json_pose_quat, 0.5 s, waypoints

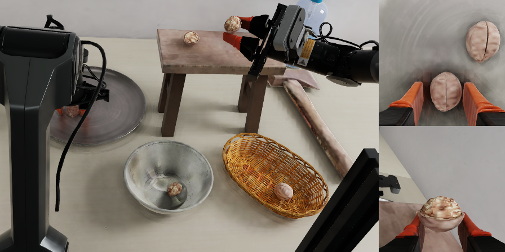R 421 -23 262, 49 87 -2, 78 -43 45, 34. L 445 295 15, 32 2 -95, -3 -100 -3, 40. Camera -263 201 704, 68 -18 -71, -11 -98 14
{"right": {"position": [0.421, -0.023, 0.262], "rotation": [0.203, -0.515, -0.494, -0.671], "gripper": 0.034}, "left": {"position": [0.445, 0.295, 0.015], "rotation": [0.011, -0.987, 0.015, -0.162], "gripper": 0.040}}

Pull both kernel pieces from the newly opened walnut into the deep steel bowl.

{"right": {"rotation": [0.203, -0.515, -0.493, -0.671], "gripper": 0.027}, "left": {"position": [0.413, 0.248, 0.210], "rotation": [-0.068, -0.954, 0.155, -0.248]}}
